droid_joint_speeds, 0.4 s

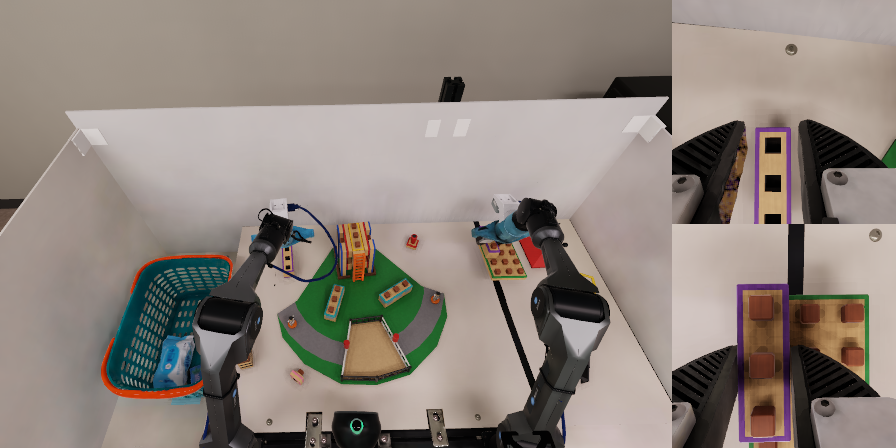R joints -14 119 -102 7 57 -15, 500 -370 88, 36 2 -93, 1 -100 -1, 31. L joints -12 118 -95 13 43 -24, 523 218 84, 50 5 -86, 10 -99 0, 33. Camera -80 70 905, 63 0 -78, -2 -100 -1

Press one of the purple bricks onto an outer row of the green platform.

[0.03, -0.36, 0.56, 0.15, -0.16, -0.34, 1.00, 0.00, 0.00, 0.00, 0.00, 0.00, 0.00, 0.63]
